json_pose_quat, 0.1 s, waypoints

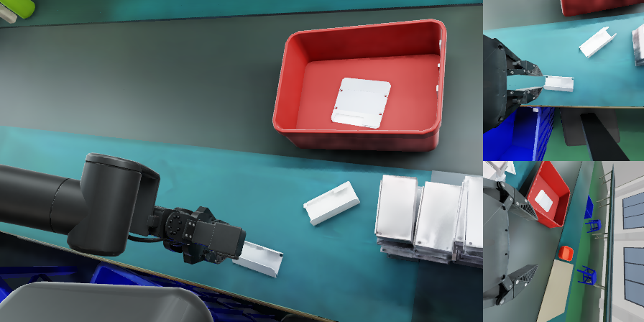R 483 -324 208, 78 23 -59, 28 -96 -1, 108. L 237 213 64, 0 -2 -100, -99 13 0, 31. Camera 145 -202 854, 28 44 -85, 14 -90 -41
{"right": {"position": [0.483, -0.324, 0.208], "rotation": [0.066, -0.883, -0.124, -0.449], "gripper": 0.108}, "left": {"position": [0.237, 0.213, 0.064], "rotation": [0.005, 0.660, -0.751, 0.006], "gripper": 0.031}}

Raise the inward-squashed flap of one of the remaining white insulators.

{"left": {"position": [0.229, 0.220, 0.061], "rotation": [0.001, 0.646, -0.763, 0.002], "gripper": 0.030}}
